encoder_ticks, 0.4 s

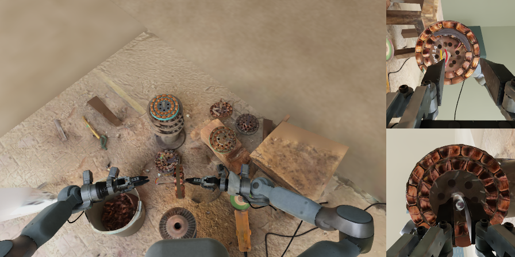R joints -10 35 -66 92 131 -26 -39, 404 3 374, 17 98 -4, -2 -4 -100, 13. L joints 25 -21 48 -81 -115 42 61, 409 170 395, 20 -98 1, 0 1 100, 40. Camera 38 -19 1558, 45 -1 -89, -4 -100 -1
1929,2446,1294,3090,3539,1747,1609,13,2332,1806,2591,1129,737,2530,2744,40

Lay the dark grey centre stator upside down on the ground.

1935,2448,1300,3094,3548,1746,1596,0,2330,1810,2592,1129,733,2529,2740,38
